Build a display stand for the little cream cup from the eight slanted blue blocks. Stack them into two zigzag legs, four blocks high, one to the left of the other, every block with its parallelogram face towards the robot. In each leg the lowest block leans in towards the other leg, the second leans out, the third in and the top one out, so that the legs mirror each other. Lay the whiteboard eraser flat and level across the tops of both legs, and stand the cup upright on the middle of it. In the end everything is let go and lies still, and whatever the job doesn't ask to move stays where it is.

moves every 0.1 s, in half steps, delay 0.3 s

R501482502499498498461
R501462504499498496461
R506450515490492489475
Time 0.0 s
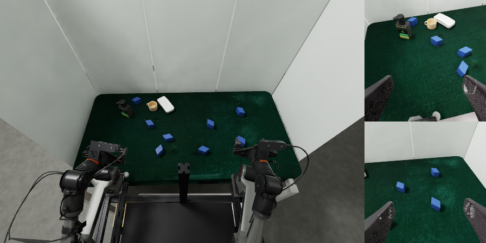C556 R568672336507542590600499493100 L425678331513561579598504481100

R511446524483488483494
R516464539472480472500
R523480549465474464500
R526506559459468458500
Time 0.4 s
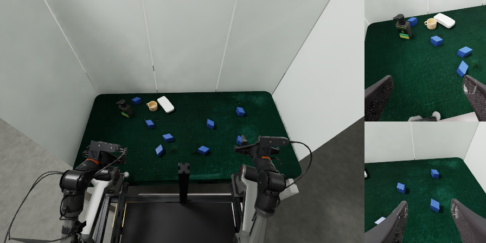C556 R568667338506545589600497495062 L425678331513561579598504481100

R527520562455464455500
R527540562452462458500
R529552562451460461500
R525566557450460469500
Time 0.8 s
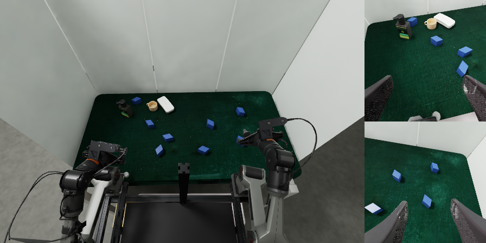C556 R571666345502563577597481513062 L425678331513561579598504481100

R521574552449462476500
R522580547450464480500
R522582543451464484500
R520586542453464488500
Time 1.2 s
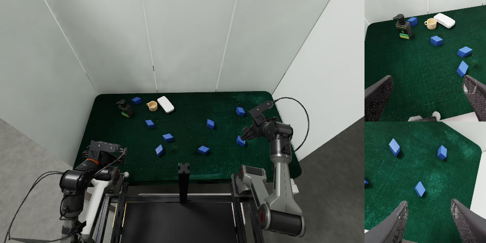C556 R575676354501584554586472542062 L425678331513561579598504481100

R517588541453464490500
R516594539459468492500
R515598535464468494500
R513594529473474497500
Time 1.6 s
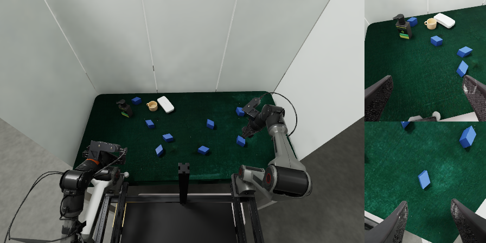C556 R578691360500597526574483565062 L425678331513561579598504481100

R512590526480478497500
R510572520490486497500
R507556512495490498500
R502534506499494498500
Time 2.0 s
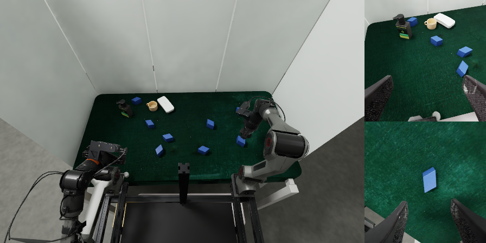C556 R580708365499600503563498578062 L425678331513561579598504481100

R502518499
R501510497
R500506496
R500506496
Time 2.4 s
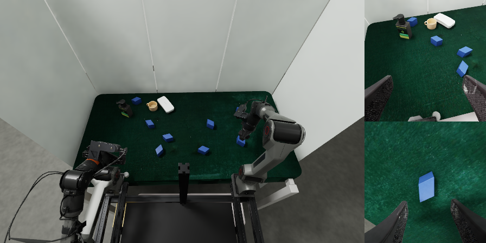C556 R581716367500600501560500580062 L425678331513561579598504481100

R500506494
R500506496
R499504498
hold
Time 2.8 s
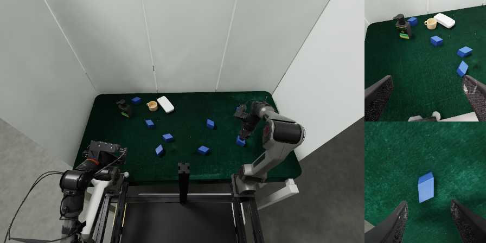C556 R581717367500600501559500580062 L425678331513561579598504481100

hold
hold
R501522497
R501544497498500501500
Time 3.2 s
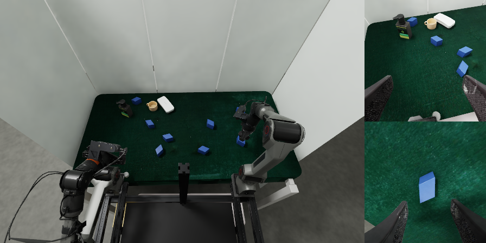C556 R581717367500600500559500581062 L425678331513561579598504481100

R503560497
R504568500497500499500
R503560503
R503550503
R503536503502502499483
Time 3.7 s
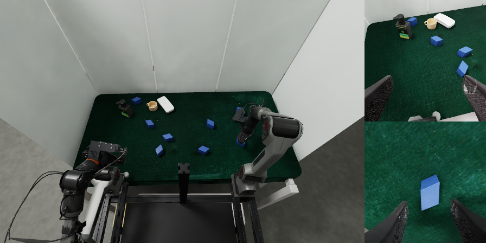C556 R581725366500600498558501581062 L425678331513561579598504481100

R503528501502502499483
R503516501502502499492
R503508501
hold
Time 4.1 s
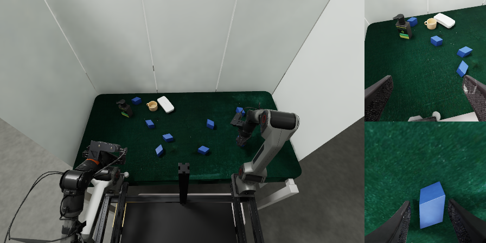C556 R581733366500600498557502582050 L425678331513561579598504481100

hold
hold
hold
R500500500500504500474
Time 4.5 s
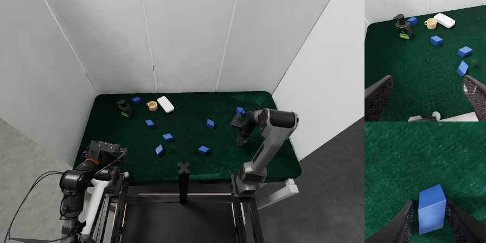C556 R581734366501600499556501583045 L425678331513561579598504481100

R500500500500504500474
R500500500500502500487
R500500500500500500491
R500500500500500500491
R500500500500500500491
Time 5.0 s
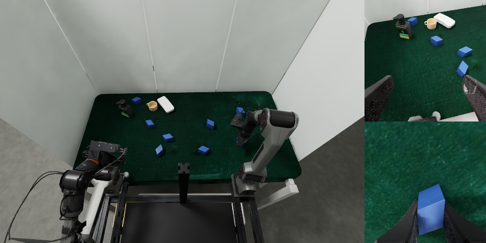C556 R581734366501600499557501582030 L425678331513561579598504481100

R500482500
R500464500
R500444500501504502490
R501430502501508502490
R501438504503520501490
R501450502504532500490
R501468502507552502490
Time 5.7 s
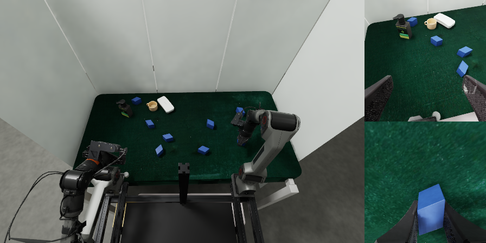C556 R581730366501600499558500582030 L425678331513561579598504481100

R501480502508568504490
R502496499506584504490
R500508496504594505490
R500518496502590506490
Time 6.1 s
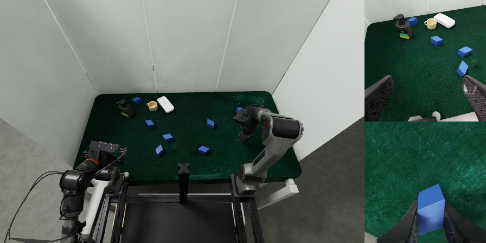C556 R582724366501600501572499569030 L425678331513561579598504481100

R502526499500582504490
R500534500500564504490
R500538500500550504490
R499534503499532503490
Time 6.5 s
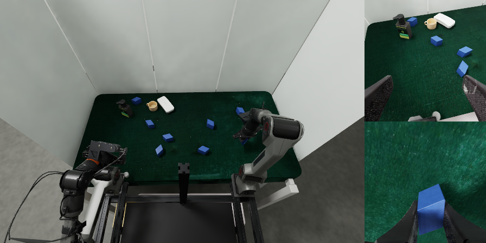C556 R582725364501600501596499527030 L425678331513561579598504481100

R500530504501518502490
R500524504501510502490
R499520503
R499512503
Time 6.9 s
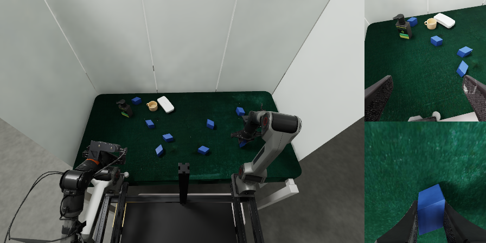C556 R582731364500600499600500502030 L425678331513561579598504481100

R499504503
hold
hold
R499500503503502501532
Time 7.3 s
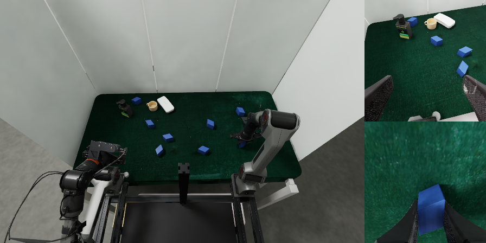C556 R582734364500600499600500501030 L425678331513561579598504481100

R499500503503502501532
R501500502500502500521
R500500500
hold
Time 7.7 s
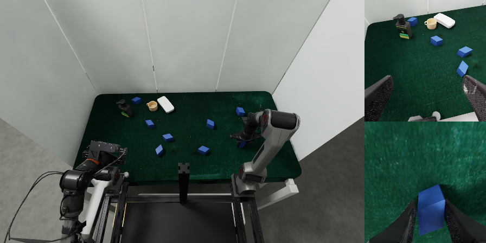C556 R582734364500600499600500500048 L425678331513561579598504481100

hold
hold
hold
hold
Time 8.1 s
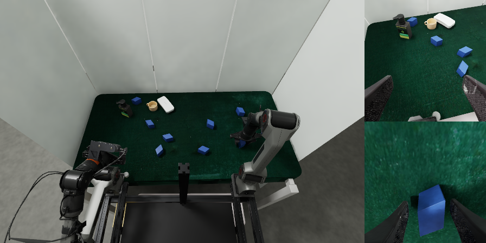C556 R582735364499600499600501499060 L425678331513561579598504481100

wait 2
R501486502
R501472502
R501446504
R501426504
R499406503504492499500
R497392497505486496500
R489398493506468487500
R486410492508452480500
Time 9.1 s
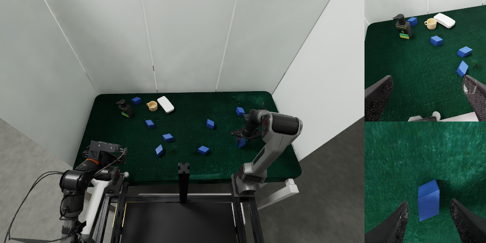C556 R583727365500600500600500498060 L425678331513561579598504481100

R483422489510430469500
R481424490510416464500
R479438489506406457500
R479452484500402453500
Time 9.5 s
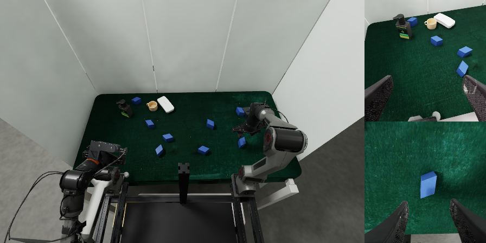C556 R580711364506600504599493516060 L425678331513561579598504481100

R480476482490402450500
R482490481483404449500
R483508483475408445500
R486518484470410443500
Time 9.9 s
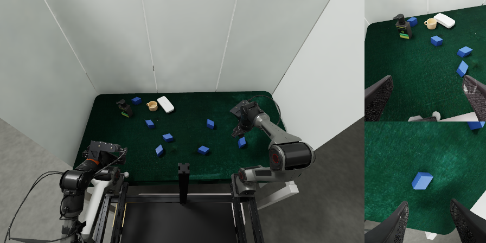C556 R576701363523596516574472562060 L425678331513561579598504481100

R491532486466416438500
R493540488463418435500
R501550491466424436500
R507554495466430438500
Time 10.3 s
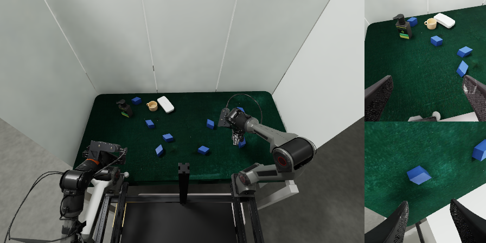C556 R571703361541589521523468592060 L425678331513561579598504481100

R516556503473446450500
R520558508480458463500
R518550508488474479500
R516542509493486492500
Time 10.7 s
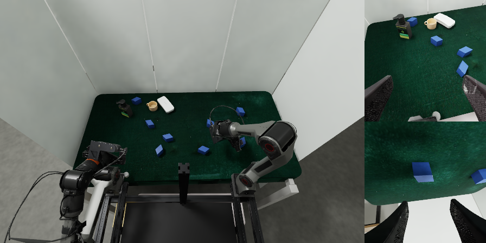C556 R571711359560576525475488596060 L425678331513561579598504481100

R510524505497494497500
R507512502
R507506497
R507504497
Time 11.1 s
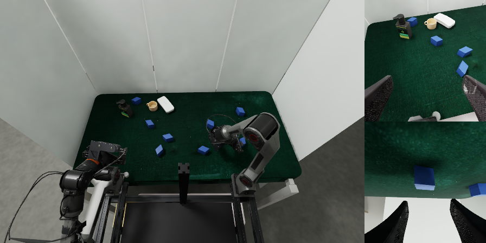C556 R573719361565571529460499592060 L425678331513561579598504481100

R507502497
R507502497
R506502498
R503502497
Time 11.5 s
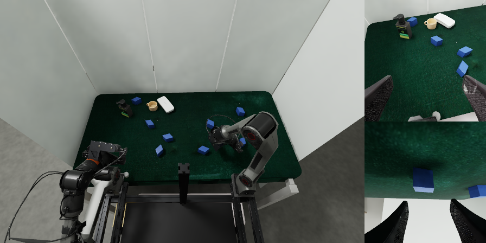C556 R573720361565571529460499591060 L425678331513561579598504481100

hold
hold
hold
hold
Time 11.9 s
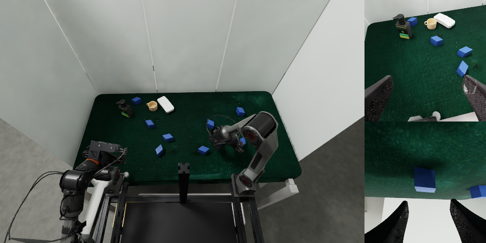C556 R574720361565570529459500591060 L425678331513561579598504481100

R510516503
R519534506
R529550509
R530556512
R526548514
R520540514
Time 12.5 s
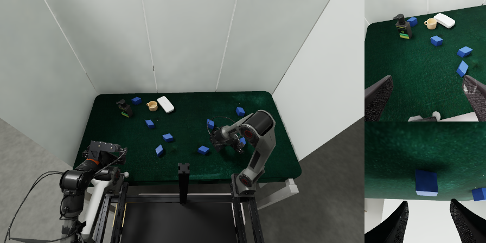C556 R576724361565570529459501591060 L425678331513561579598504481100

R517530511503498501493
R514524508503500501493
R508514505503500501495
R503506503
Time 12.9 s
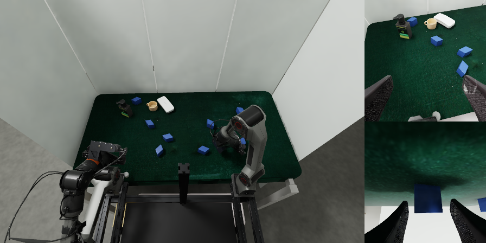C556 R580732363565570529459500591058 L425678331513561579598504481100

hold
hold
hold
hold
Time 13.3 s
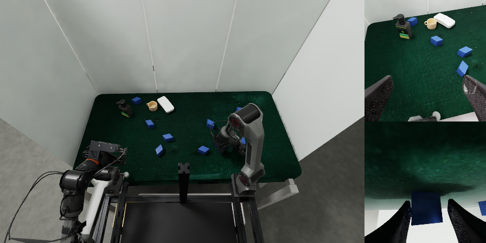C556 R581734364564570530459499591053 L425678331513561579598504481100

R502500499500500500475
R502500499500500500475
R502500499500500500487
R500500500500500500491
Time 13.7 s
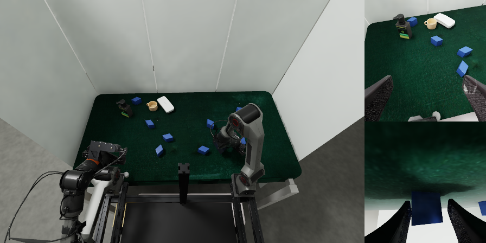C556 R581734364564570530459499591047 L425678331513561579598504481100

R500500500500500500491
R500500500500500500491
R500484500
R500468500
R491442503508502504490
R486422507515504507490
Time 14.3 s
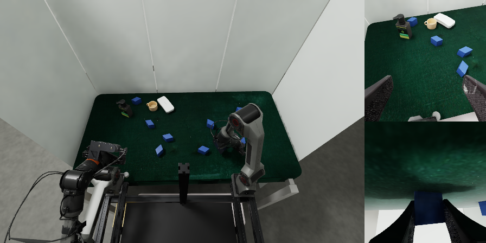C556 R582734364564570530459498591038 L425678331513561579598504481100

R465412520537512518490
R443412530552516530490
R420418543567526548490
R404420551575534559490
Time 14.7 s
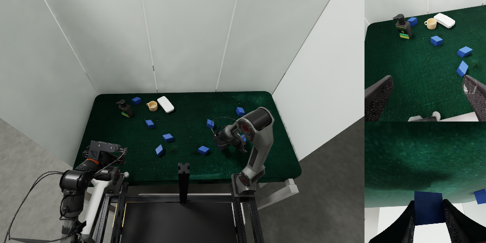C556 R580726365561572533460491591038 L425678331513561579598504481100

R389430558577544570490
R382436561573550577490
R375454566569556581490
R369468568563560583490
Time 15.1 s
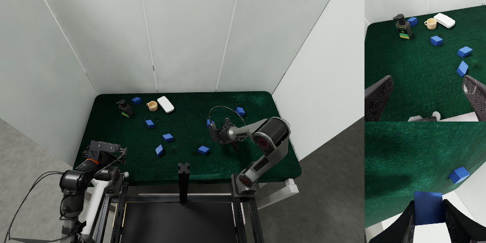C556 R567714371549571551480453586038 L425678331513561579598504481100

R366492569556564582490
R364510570553566580490
R366528571549566580490
R370540570546566579490
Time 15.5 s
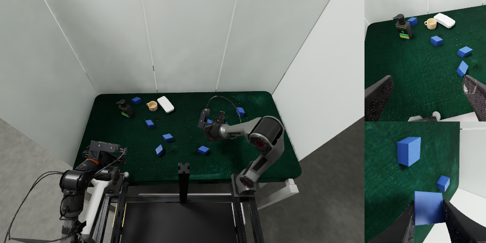C556 R547709381536569563532427561038 L425678331513561579598504481100

R388544565540556568490
R404544557535548560490
R434536546526532542490
R454526538519520527490
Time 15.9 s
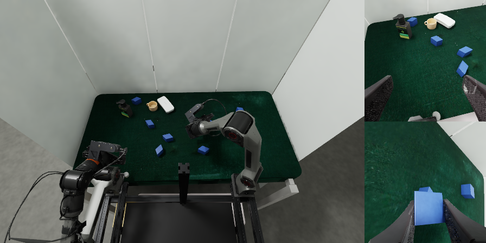C556 R526717392531567568577441523038 L425678331513561579598504481100

R473508525512508515490
R480496516507502508490
R485488510504500505490
R486486509
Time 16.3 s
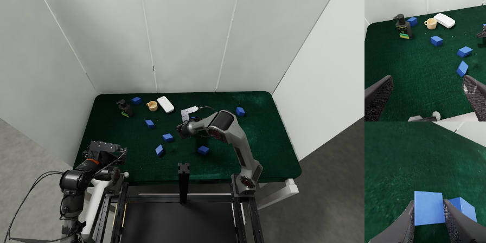C556 R517726398530565570590457500038 L425678331513561579598504481100

R486486509
R488488509
R491490505
R495494504
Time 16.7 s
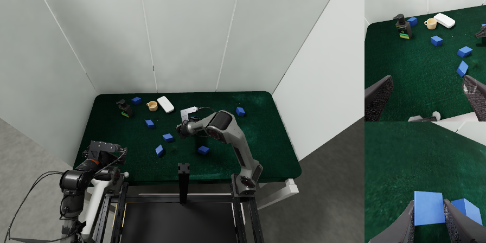C556 R516726399530565570591459499038 L425678331513561579598504481100

R498496501
R498496501
hold
hold
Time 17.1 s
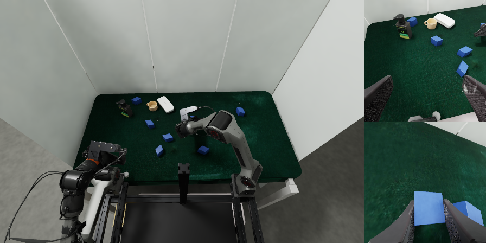C556 R514725400529564571592460499038 L425678331513561579598504481100

hold
hold
R502506516
R504514533
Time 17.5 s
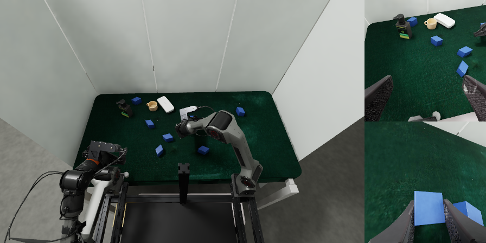C556 R514725400529564571592460499038 L425678331513561579598504481100

R504524539
R504532539
R502534527
R498532518
R497528510
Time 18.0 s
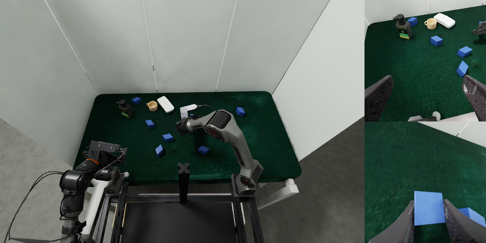C556 R515727404530564571592460497038 L425678331513561579598504481100

R498524505
R500516504
R500510504
R499508503
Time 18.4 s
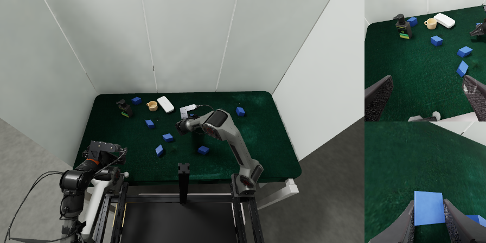C556 R515731406530564571591459499038 L425678331513561579598504481100

R499508503
R499508503
R499508503
R499506503503500501514
R501502502502500499514
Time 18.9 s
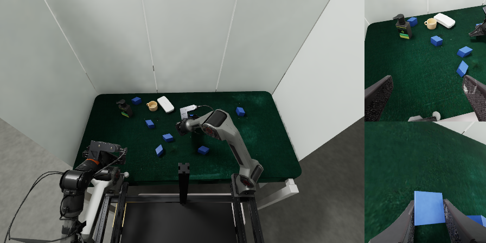C556 R515732407529564571591459499038 L425678331513561579598504481100

R500500500500500500509
hold
hold
hold
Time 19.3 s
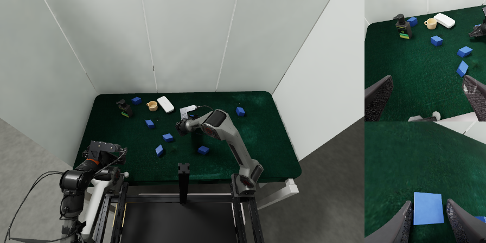C556 R515733407529564571592460499050 L425678331513561579598504481100

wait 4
R496490495 L503502501499506503460
R490478491 L507502502496514506460
R481456484502500499508 L514506503492528512475
R473436478503500501508 L519510506488538519494
R462410472503506507507 L527512509485554529500
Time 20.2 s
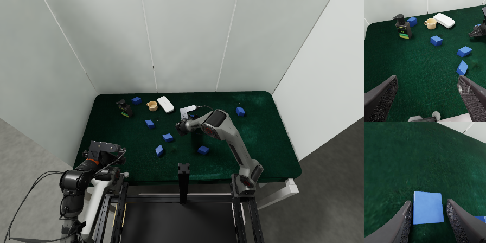C556 R515733407529564571592460499050 L425678331514561578598504480076

R456392467503512514500 L533512513485564535500
R452386473500526534500 L540514517487574545500
R450388480496536553500 L546516519489580551500
R448396485489544568500 L550520520491586557500
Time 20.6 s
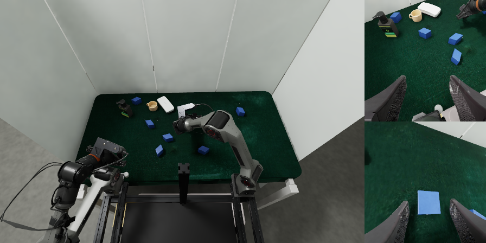C556 R510723404528565570593463497059 L429681331525570568589511456061

R446402488485548576500 L556522520494588560500
R448414492480550578500 L557526521497586561500
R449422494476550579500 L558530525501584561500
R446436492469548578500 L558534525505580560500
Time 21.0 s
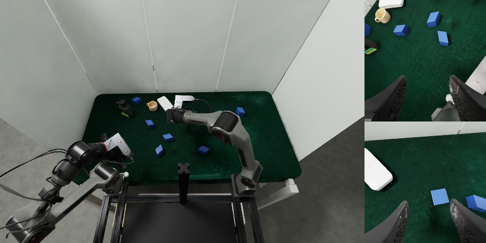C556 R499705401520574564597492479060 L436685333529583547554526420061

R442446492467546576500 L560538525505582560500
R439462491459542573500 L560542525507580559500
R435476492456540570500 L563546526506580557500
R433498493447536564500 L563550526506582555500
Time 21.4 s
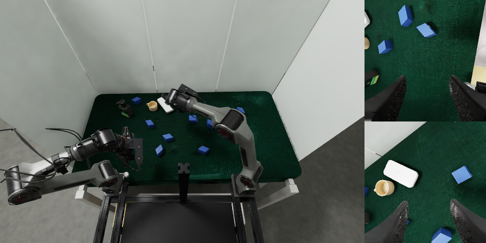C556 R490693401499587550583529451060 L445691336516593533500534406061

R433516491441534560500 L565554527506582555500
R430532490437532555500 L565560527507580553500
R428542490434530552500 L567564526506580551500
R429554492435526548500 L558566525505570543500
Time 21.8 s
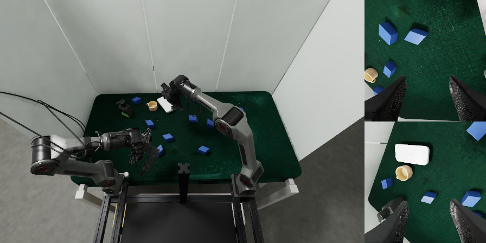C556 R479688400473592530554540426060 L454699340498595531449526418061

R431564492437522543500 L552564525503562537500
R434580490445518535500 L536554521503544525500
R437592491454516530500 L524548519502530516500
R449586494469512520500 L515528512501516508500
